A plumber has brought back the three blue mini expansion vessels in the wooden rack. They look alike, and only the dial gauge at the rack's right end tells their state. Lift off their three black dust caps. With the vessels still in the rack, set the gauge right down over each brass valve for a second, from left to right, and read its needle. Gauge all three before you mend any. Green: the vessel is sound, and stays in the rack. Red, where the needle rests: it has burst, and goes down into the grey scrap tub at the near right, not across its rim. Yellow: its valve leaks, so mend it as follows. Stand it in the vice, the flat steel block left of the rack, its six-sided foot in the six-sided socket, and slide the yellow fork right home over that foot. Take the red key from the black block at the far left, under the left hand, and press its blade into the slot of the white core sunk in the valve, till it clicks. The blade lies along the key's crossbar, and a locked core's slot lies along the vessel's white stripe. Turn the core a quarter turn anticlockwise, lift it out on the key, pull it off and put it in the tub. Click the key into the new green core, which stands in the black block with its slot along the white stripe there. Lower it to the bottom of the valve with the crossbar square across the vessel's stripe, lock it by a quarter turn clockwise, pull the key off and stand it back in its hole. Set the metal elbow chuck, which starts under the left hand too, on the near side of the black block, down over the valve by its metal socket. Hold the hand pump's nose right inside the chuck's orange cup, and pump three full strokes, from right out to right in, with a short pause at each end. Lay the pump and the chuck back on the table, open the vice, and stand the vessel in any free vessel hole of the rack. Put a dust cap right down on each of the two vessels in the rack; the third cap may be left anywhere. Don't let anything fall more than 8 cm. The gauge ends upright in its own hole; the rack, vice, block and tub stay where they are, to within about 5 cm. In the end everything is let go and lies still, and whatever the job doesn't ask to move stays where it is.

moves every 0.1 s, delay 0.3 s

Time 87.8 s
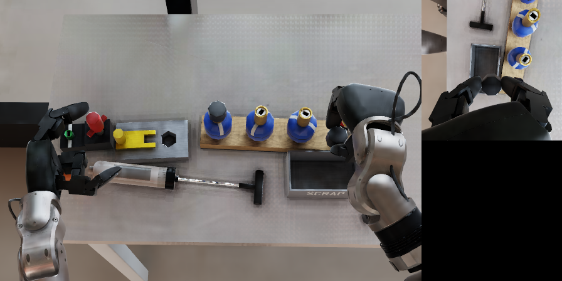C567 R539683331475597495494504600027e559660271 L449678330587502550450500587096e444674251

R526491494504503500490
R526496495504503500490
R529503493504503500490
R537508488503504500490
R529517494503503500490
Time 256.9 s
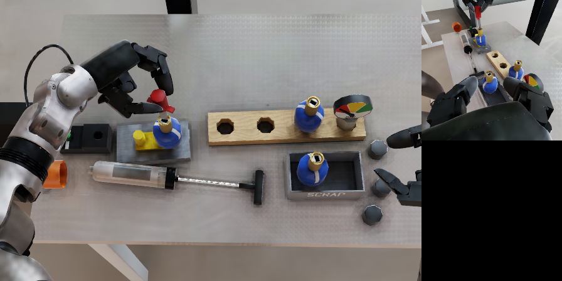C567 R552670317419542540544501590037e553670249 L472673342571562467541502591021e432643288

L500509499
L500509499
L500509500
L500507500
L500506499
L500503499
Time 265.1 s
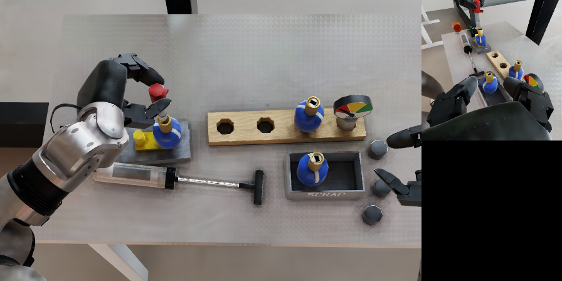C567 R552670317419542540544501590038e553670249 L472669342573565524468502595021e430646284

L500497501
L500498501
hold
hold
hold
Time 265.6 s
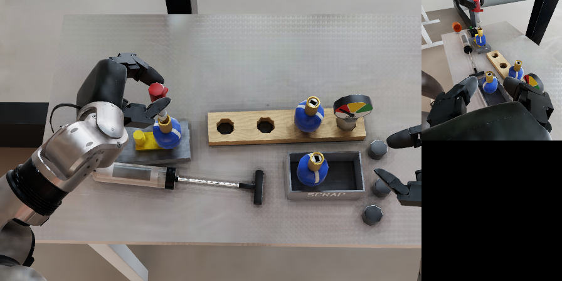C567 R552670317419542540544501590038e553670249 L472668342573564524468501595021e430646284

R489503504500495499500 L501496500
R478506508500490498500 L502493499
R468509512500485496500 L507496496500504500490
R463512514499483495500 L513501493500507500490
R467511512499485496500 L514504492501508500490
R466512512499484495500 L519508490502511501490
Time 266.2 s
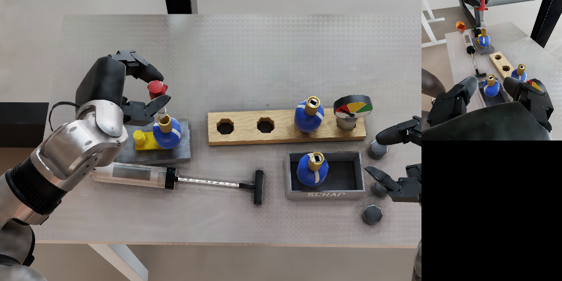C567 R547671319416543534537500593038e553670251 L472667342573564525468500595021e430646285

R465512513499484495500 L525511486503514501490
R467511512499484495500 L525513485502514501490
R467512512499485495500 L527513484502515501490
R465512512499484495500 L529513484502516501490
R466511512500485496500 L527513485502515501490
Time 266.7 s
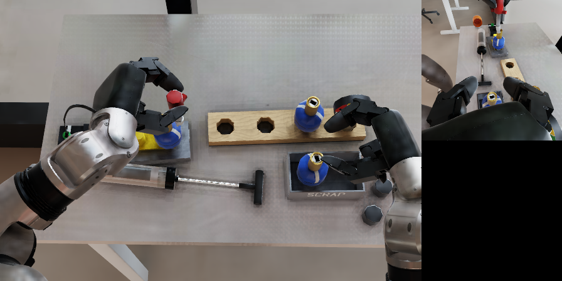C567 R532675325414549513514499599038e552670259 L480668338576563515482498598021e431647285

R465513511499485496500 L523511487502513501490
R464515511499484496500 L519509489502511501490
R465514511499485496500 L517508490502510501490
R469518506500489497500 L511505493501506501490
R475520502500493498500 L505503497501503500490
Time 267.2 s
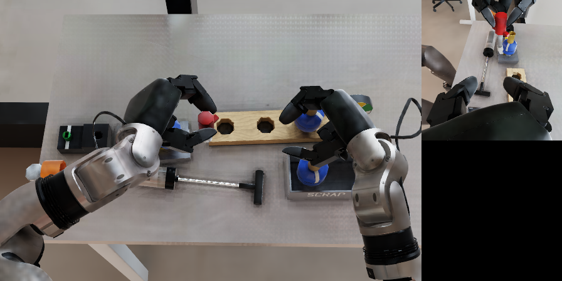C567 R518679331416554493491500600038e549668268 L490673333577564502502494600021e433649285

R479519501500495499500 L502502498
R483514502501496499500 L502501499
R485510502501497499500 L501502498
R489506501 L501503498
R491504501 L500502499
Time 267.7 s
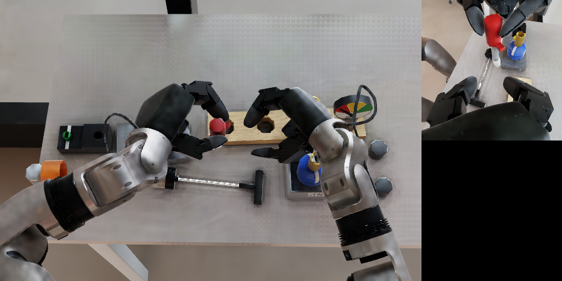C567 R507687333420557481478502598038e544668273 L494674331577563498509492599021e434650286

R492504500
R491504500
R491505500
R492506499
R492505499
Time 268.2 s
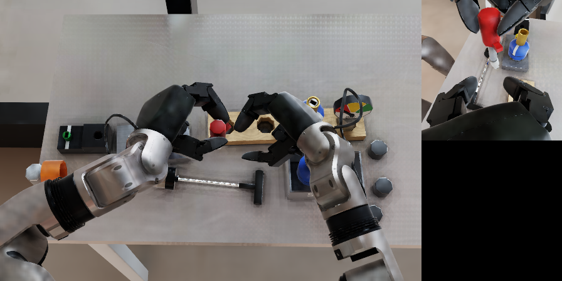C567 R504691333421557480477502597038e542668274 L494674330577564498509493599021e434650285

R494502500
R495500500
R496499500
R496498500
R496498500
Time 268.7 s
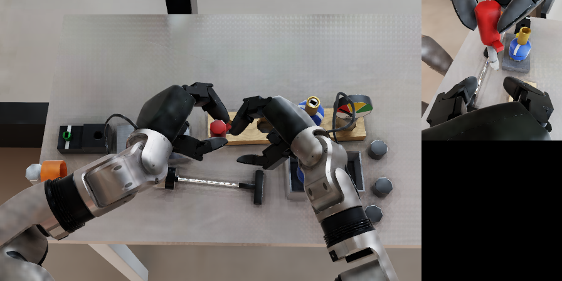C567 R502693333421557480477502597038e540668273 L494674330577564498509493599021e434650285

R496498500
R497498501
R498498501
R499498501
hold
hold
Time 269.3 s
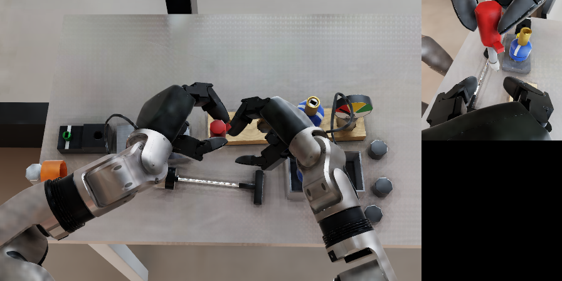C567 R501693332421557480476502597038e540669274 L494674330577564498509493599021e434650285

R495499500
R490499499
R488499499
R489498499
R491498500
R493499500
R493499499
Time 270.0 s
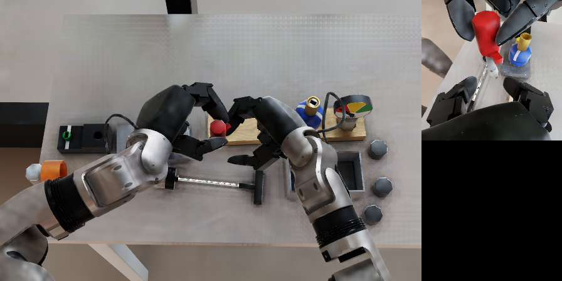C567 R498693332421557480476501597038e538669274 L494674330577564498509493599021e434650285

R492499499
R491499499
R494499499
R497499500
hold
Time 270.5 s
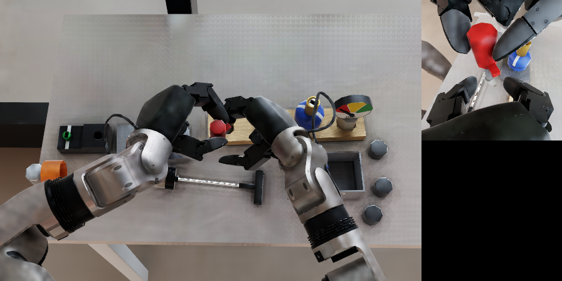C567 R495693332421557480476501597038e537669274 L494674330577564498509493599021e434650285

R500500500500500500461
R500501500500500500461
R500500500500500500473
R500501500500500500491
R500501499500500500491
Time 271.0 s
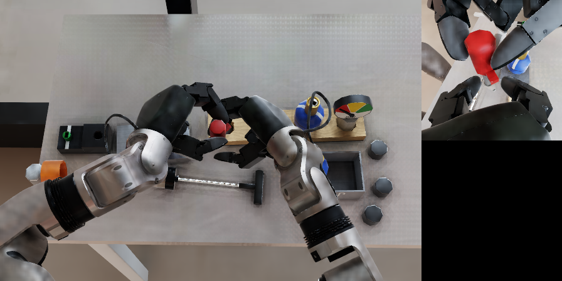C567 R494692332421557480476501597021e536669274 L494674331577564498509492599021e434650286

R500501499500500500491
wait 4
L501497499
L501493500
L501489500
L501485500
R502501501 L502484500
L501485501
L500491501
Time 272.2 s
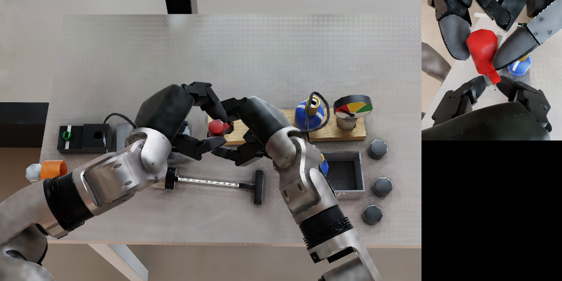C567 R493692332420557480476500597013e536669274 L493673330576564497509494599021e433649286

L500494501
L500496501
L500496502
L500496502
L500497502
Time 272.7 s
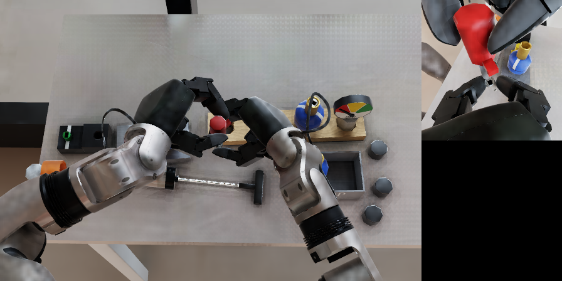C567 R493692332421557480476501597013e536669274 L494670330577564497510494599021e433648287

L499498502
hold
hold
hold
hold
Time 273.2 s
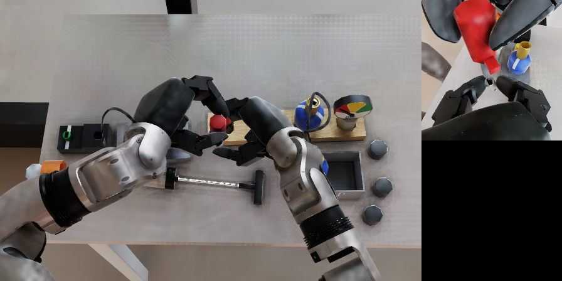C567 R493692332421557480476501597013e536669274 L494669330577564497509493599021e433647287

hold
R507500500 L500496500
R514500500 L500491500
R518496500 L492492500499497500490
R515492498 L485496501498495500490
R514483499 L472499504498490500490
R514476499 L465501506498487500490
R512476499 L467500505499488499490
R516480498500503498491 L466499506499487499490
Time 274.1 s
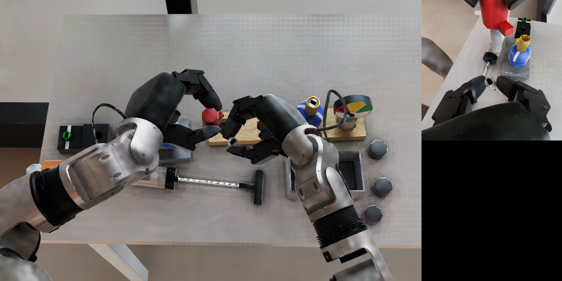C567 R499691332421558480476501597013e539669274 L490666331577564501505493600021e431646286

R521483498500505496491 L464499506499487498490
R526484497500507494491 L460499507498485498490
R519490498500505495491 L473499506499490499490
R520495497500506494491 L473499506499490499490
R526499496500509491491 L467501506499488499490
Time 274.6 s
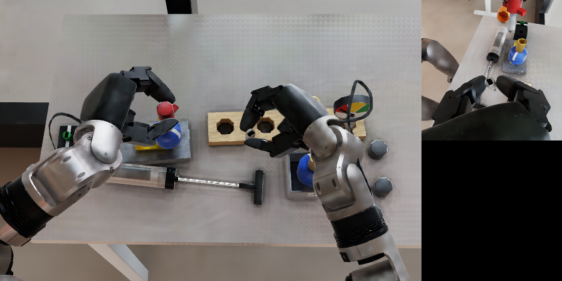C567 R507682332422560482478502598013e544667273 L474667334576564515485495599021e425644279

R533500496501511489491 L458502507498485499490
R523499497501509492491 L472500506499489498490
R523499497501508492491 L471500506499489498490
R527500497501510491491 L466501506498487499490
R534501496500511489491 L458502507498485499490
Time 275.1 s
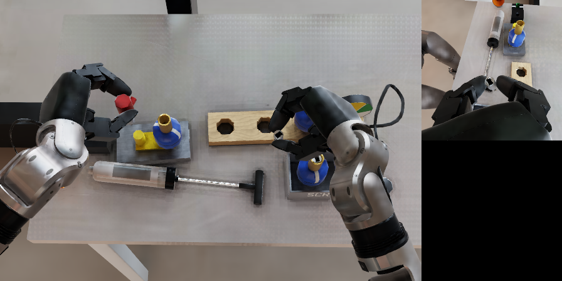C567 R517680330428569489489503599013e549667271 L460666337572563527467497595021e421642274

R524500497500508492491 L471501505499489499490
R526500497501509492491 L470502505498489499490
R529501496501510490491 L466502506498487499490
R535501496501512488491 L457503507498485499490
R535509497501512488491 L459512506498486499490
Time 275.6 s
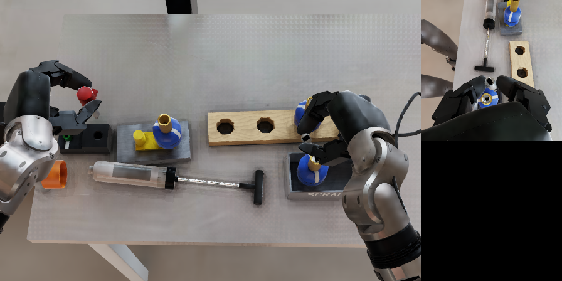C567 R527680328437577497500504600013e554665268 L447666340568563539452498588021e419641272

R534520496501512489491 L461521505498486499490
R529521497501510490491 L469522504498489500490
R521527499501507493491 L481529502498493501490
R512532500501504496491 L490534500498497501490
R507535500500503498491 L495537499
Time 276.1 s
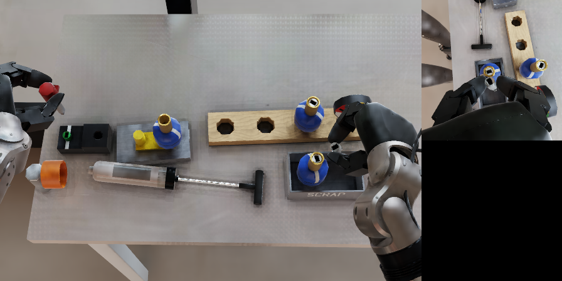C567 R538684326449586505514503599013e557665264 L431670344560562550436501576021e419642271

R505525500 L495527498
R505521500 L497522498
R505519499 L498520497
R504519498 L499520497
R504515498 L498517497
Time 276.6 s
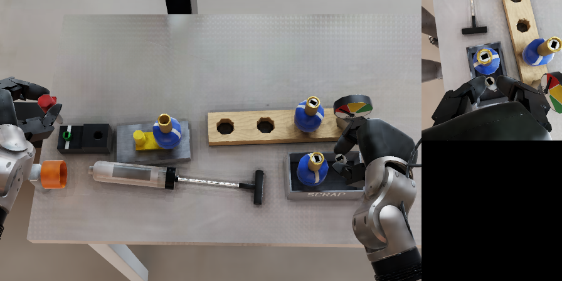C567 R542695326453588508518501598013e554668260 L428681345558562552432501574021e421647271

R504512498 L498514497
R504511498 L498514497
R504511498 L498513496
R504512498 L499514496
R504512497 L499513496
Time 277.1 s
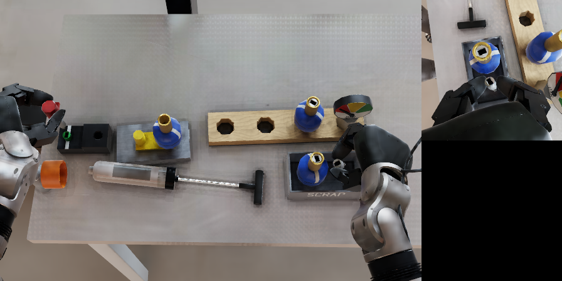C567 R542701326454588508518501598013e553669260 L428686345558562553432501573021e423650271

R503509497 L500511497
R503506497 L499509497
R503503498 L500507496
R503503498 L500506496
R503503498 L500505497
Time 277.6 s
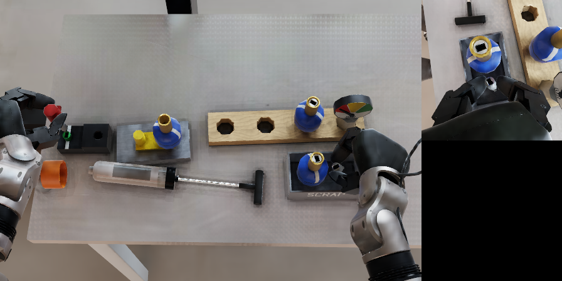C567 R542705326454588508518501598013e552669259 L428689345558562553432501573021e423651272

R503503498 L500505497
R503502498 L500504497
R502501499 L500503498
hold
hold
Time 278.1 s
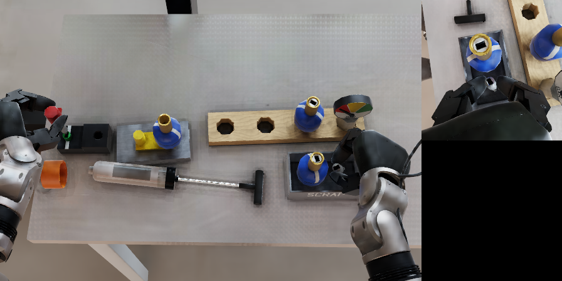C567 R542705326454588508519501598013e552669259 L428690344558563552432501574021e424651272

hold
L499500501501499500490
L499501501501497500490
hold
hold
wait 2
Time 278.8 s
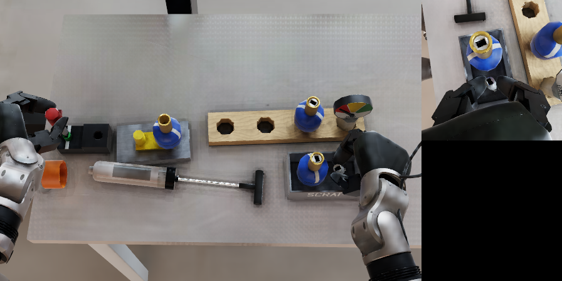C567 R543705326454588508519501598013e552669259 L428691344557563553432501573021e424652272

hold
L500500500500500498490
hold
L500502500
L500504500
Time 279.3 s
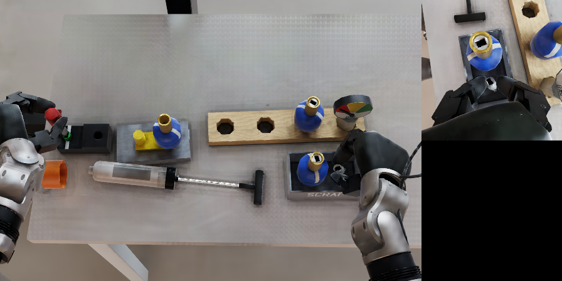C567 R543705326454588508519501598013e552669259 L427691344556563553431501572021e424652272

L500506500
L500507500
L500508499
L500509499
L501508498
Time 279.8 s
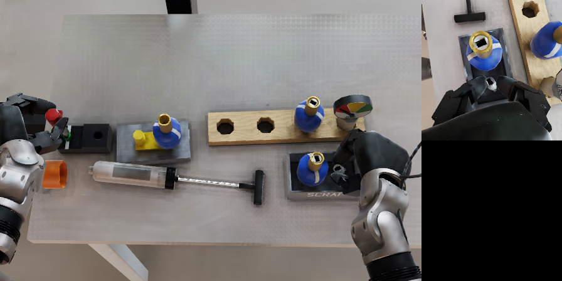C567 R543705326454588508519501598013e552669259 L427692344557562554430502572021e424653272

L501507497
L501503499
L501502499
L501502499
L501502499
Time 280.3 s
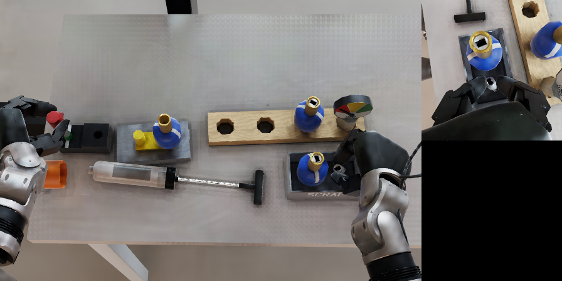C567 R543705326454588508519501598013e552669259 L427694344557562554430502572021e425654272

L501502499
L501502499
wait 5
R500500500501500500515 L500495499
R500500500501500500515 L500488499
R500492500500500500512 L500482500
R499485499500500501508 L499477502
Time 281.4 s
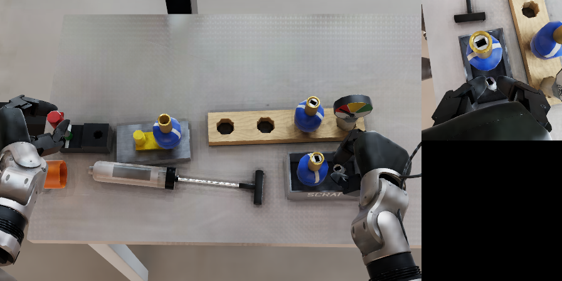C567 R543705326454588508519501598013e552669259 L427694344557562554431501572021e425653272

R501471498500500502507 L499475504504499499490
R502462498502501503506 L499476504504499500490
R503463497502502504505 L498478505504499500490
R505465494503504510505 L498468504503499500490
R509465492504506515505 L499456505504499499490
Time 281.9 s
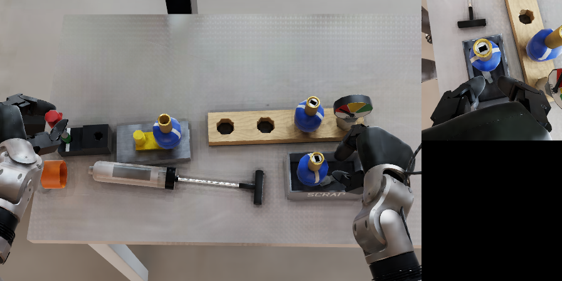C567 R543699326453588509519501598018e553669259 L428689343558564551432504573021e423650271

R510467491506508519505 L512451504504502499490
R510469491507508520505 L525455504504506499490
R509475492507507518500 L535466503503509499490
R508479492506506516500 L537475502503509500490
R506482493505505514500 L537481502503509500490
